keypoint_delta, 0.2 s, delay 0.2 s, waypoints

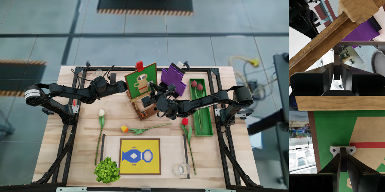R 38 815 440, -46 14 88, -88 -2 -47, 8. L -65 841 465, 94 7 34, -22 88 42, 10. Camera 1040, 0 91 42, 100 0 0

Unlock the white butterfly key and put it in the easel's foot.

R503499494494502497509502505 L500500500502491496497509505
